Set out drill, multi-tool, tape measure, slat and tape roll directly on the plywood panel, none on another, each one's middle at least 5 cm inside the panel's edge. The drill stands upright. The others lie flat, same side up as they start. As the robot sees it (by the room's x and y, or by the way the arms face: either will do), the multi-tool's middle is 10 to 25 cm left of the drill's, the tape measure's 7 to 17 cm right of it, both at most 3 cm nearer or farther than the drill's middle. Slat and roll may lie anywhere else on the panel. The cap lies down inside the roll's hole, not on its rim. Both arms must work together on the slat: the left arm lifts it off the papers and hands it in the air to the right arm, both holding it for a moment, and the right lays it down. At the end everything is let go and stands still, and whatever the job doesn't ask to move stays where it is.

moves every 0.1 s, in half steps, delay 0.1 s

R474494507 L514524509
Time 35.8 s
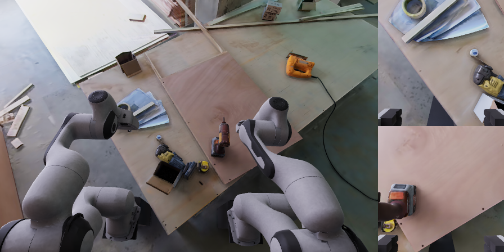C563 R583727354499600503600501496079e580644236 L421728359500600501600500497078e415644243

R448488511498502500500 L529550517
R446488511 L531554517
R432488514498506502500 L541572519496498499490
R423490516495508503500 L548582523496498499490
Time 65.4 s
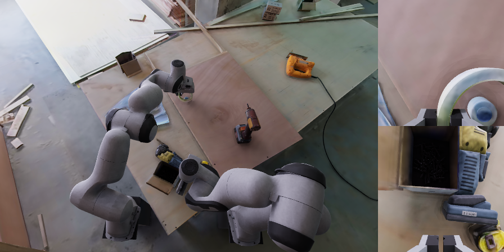C563 R502771312499599511541491591004e570638264 L490780452500600501600500496012e444691348

R471528494 L497492493
R473526494498494500500 L499496494
R473526492498494500500 L499500494
R473524492498494502500 L499502494
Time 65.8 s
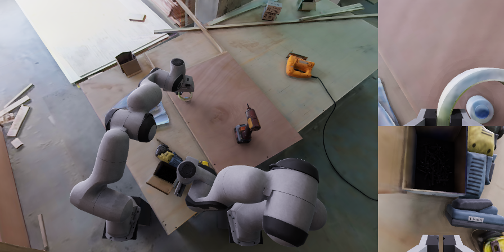C563 R500773311499599511539490591004e567638268 L490779452501600500600499497012e443690348

R477522495 L499502494
R480518498 L499502496
R484514499
R485512501
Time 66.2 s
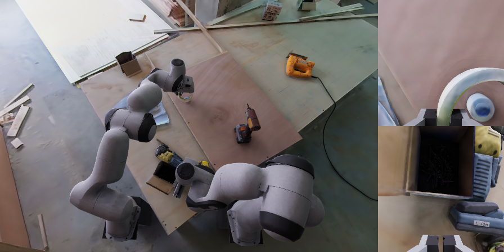C563 R499775310498599511539490592004e566638270 L490780451500600500600500496012e443690348

R485510501
R487510501
R488510499
R492510500
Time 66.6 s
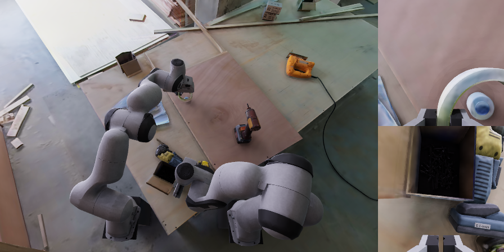C563 R497775311498599511538491592004e565639271 L490779451500600499600500496012e443689347

R494506499
hold
hold
R502496500
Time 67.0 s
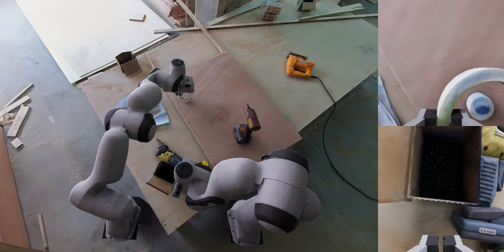C563 R496776310497600509538492592004e564639274 L490779451500600500600500496012e443689347

R504496501
R504496501
R504496501
R504496501
R504496501
R504496501
R504496501
R501512496496500499500 L498518491
R497530493491498502500 L496534481
R497550493491500502500 L496538481
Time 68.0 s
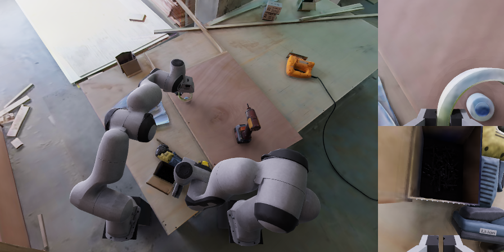C563 R496777310497599510537492593004e563639276 L490781451501600500600499496012e443689347

R497572493489500502500 L495532485
R497588493487504501500 L496520491
R495594495485504501500 L498512498
R487592495485504501500 L498510502
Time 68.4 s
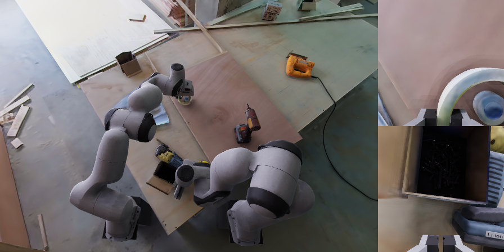C563 R498784310496599511536491593004e560642286 L489786448501600500600499496012e443689347

R483588494488502499500 L500510502
R482572496490502500500 L499512504
R484558499494502499500 L499514504
R492540510 L499516504
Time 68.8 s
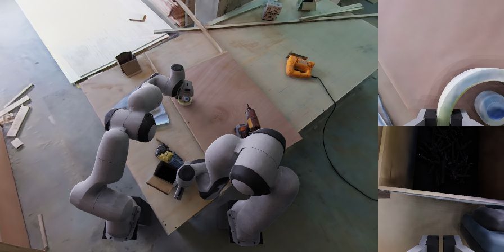C563 R498793310496600507537495593004e553647297 L489786448501600500600499496012e443689348

R500528520 L499518504
R510520531 L501516504
R516516538 L501516504
R521514544 L501514504
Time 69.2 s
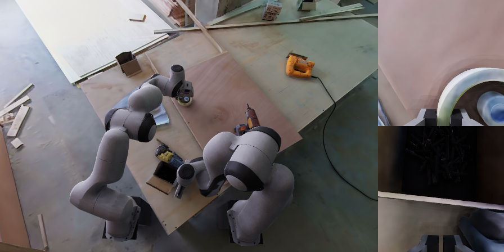C563 R499795312496600507538495592004e552648299 L489788448501600500600499496012e443690348

R528516551 L501512506
R534516559 L501510506
R538516561 L501510506
R534516552 L501510506
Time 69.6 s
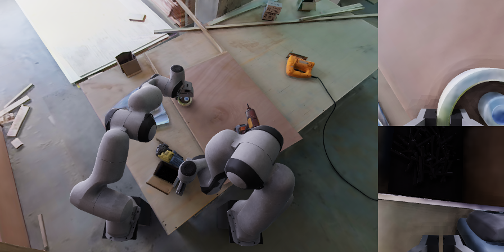C563 R501795316496600507538495592004e553648300 L489788448501600500600499496012e443690348

R529516543 L501510506
R522516531 L501510506
R518516522 L501510506
R515502516492498498500 L501510506
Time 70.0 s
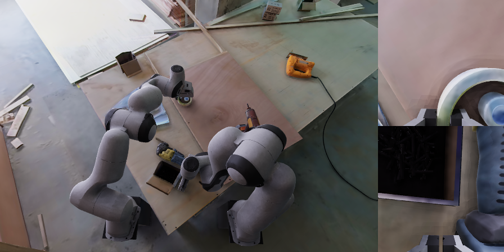C563 R503795320495600507538495592003e555648302 L489788448501600500600499496012e443690348

R512488513488496499500 L501510504
R510464512483496502500 L501510504
R512444511481496504500 L502508502
R517426518479494504500 L502508502
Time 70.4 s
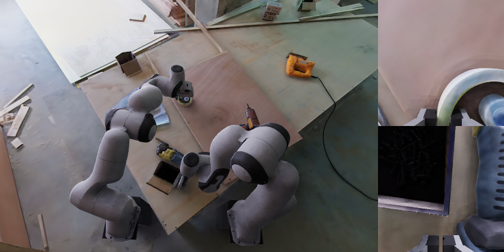C563 R501793321493600501536502593003e559647303 L489788448501600500600499496012e443691348

R524416524479494504500e594460445 L502508500
R521428544476492505522e591476475 L500508500
R515440561472492506522e588494509 L500506500
R506464577469492510535e579518552 L500506498
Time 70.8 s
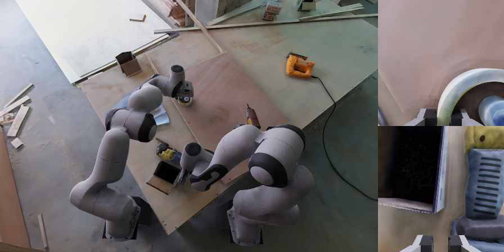C563 R502782326491599491533511594026e571644301 L489788449501600500600499496012e443691348

R490482584469492512522 L500506498
R476498556468496514513 L500506498
R468512534468496516518 L500506498
R467520521470496514518 L500506498
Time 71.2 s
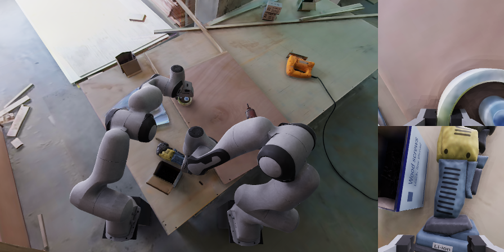C563 R504779339489598484531519593055e578646306 L489789449501600500600499496012e443691348

R469522518473494511511 L500506498
R472522516477494509500 L500506498
R477516511482494506500 L500506498
R480516508484494507511 L500506498
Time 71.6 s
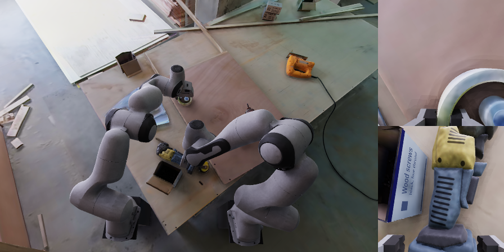C563 R501781343485596476530527591067e581650314 L489789449501600500600499496012e443691348

R482516506487494505511 L500506498
R484518509487494505508 L500506498
R483518511487494505500 L500506498
R483520513485494505500 L500506498
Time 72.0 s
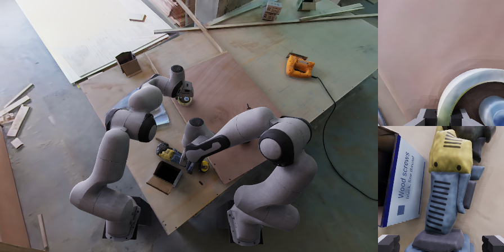C563 R501782345484595474529530591076e582652317 L489789449501600500600499496012e443691348

R484518507487494505500 L500506498
R485516503489494504500 L500506498
R486514497489494504500 L500506498
R487512493491494502500 L500506498
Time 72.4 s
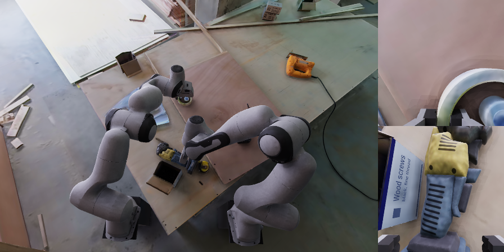C563 R500782347483595472529532590076e583654319 L489789449501600500600499496012e443691348

R487512493491494502500 L500506498
R489512494491494502500 L500506498
R489510495493496503500 L500506498
R492508498493498503500 L500506498
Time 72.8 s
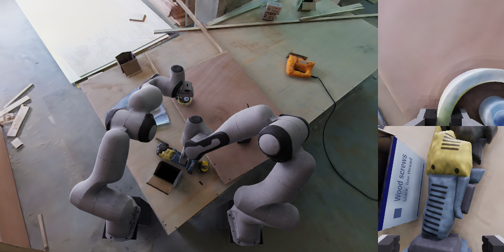C563 R499783346484594470527534590076e583655321 L489789449501600500600499496012e444691348

R496504501 L500506498
L500506498
L500506498
L500506498
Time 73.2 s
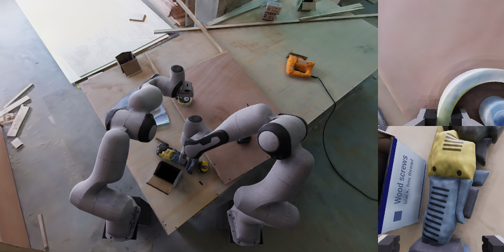C563 R499784346483593467526537589076e583657323 L489789449501600500600499496012e444691348

R502496498 L500506498
R502496498 L500506498
R502496498 L500506498
R502496498 L500504498
R502496498 L500504498
R502496498 L500504498
R502496498 L500504498
R504498499 L500504498
R504498499 L500504498
R504498499 L500504498
R504498499 L500504498
R504498499 L500504498
R504498499 L500504498
R505500497 L500504498
